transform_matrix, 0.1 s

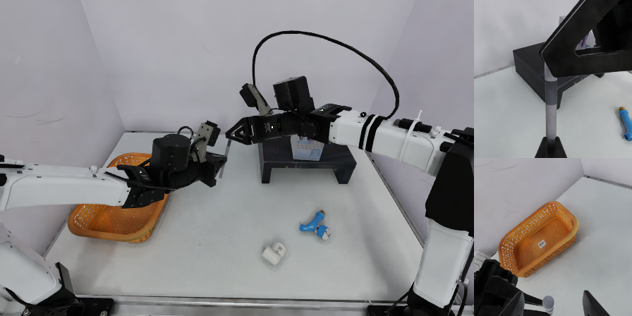R 359 24 291, 29 86 -43, 76 -48 -45, 47. L 323 55 230, 73 -62 -29, -63 -77 7, 7. Camera -169 10 668, 75 1 -66, 2 -100 1
right matrix: 0.587 0.756 0.289 0.359 0.193 -0.477 0.858 0.024 0.786 -0.448 -0.426 0.291; gripper: 0.047
left matrix: 0.270 -0.632 0.727 0.323 -0.130 -0.772 -0.623 0.055 0.954 0.073 -0.290 0.230; gripper: 0.007

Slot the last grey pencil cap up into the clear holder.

right matrix: 0.570 0.758 0.317 0.358 0.167 -0.485 0.859 0.029 0.805 -0.436 -0.403 0.300; gripper: 0.032
left matrix: 0.250 -0.632 0.733 0.326 -0.111 -0.771 -0.627 0.054 0.962 0.075 -0.263 0.238; gripper: 0.000
